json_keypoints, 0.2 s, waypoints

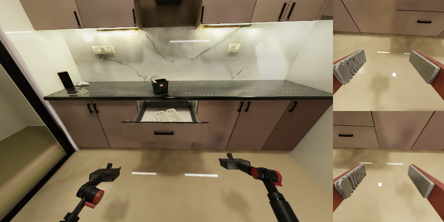R 605 -404 -306, 73 0 -69, 0 -100 1, 70. L 554 399 -338, 76 1 -65, 2 -100 1, 70. Base. Camera 100 1 408, 86 3 -51, 2 -100 -2
{"right": {"points": [518.0, -403.3, -223.5, 605.3, -358.8, -306.2, 605.2, -448.8, -305.7]}, "left": {"points": [463.1, 397.7, -259.4, 555.0, 353.9, -337.2, 552.8, 443.8, -338.4]}, "base": [0.0, 0.0, 0.000]}

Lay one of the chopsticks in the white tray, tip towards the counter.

{"right": {"points": [517.9, -403.0, -209.7, 605.2, -358.5, -292.3, 605.1, -448.5, -291.8]}, "left": {"points": [463.2, 397.7, -245.3, 555.1, 353.8, -323.1, 553.0, 443.8, -324.1]}}
